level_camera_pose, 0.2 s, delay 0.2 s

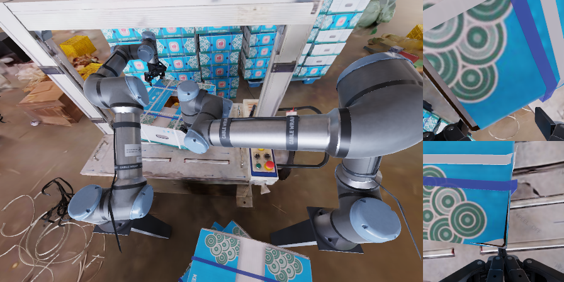R -111 602 476, -7 99 12, 98 9 -17, 0. L -430 618 997, -19 98 -1, -65 -13 -75, 88. Camera 757, -3 80 60, 100 4 0
R472650369493599512598509483000 L392655499481598499435487425088

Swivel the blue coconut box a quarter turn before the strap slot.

R474650371494599512598508484000 L390654498482598499436487424088
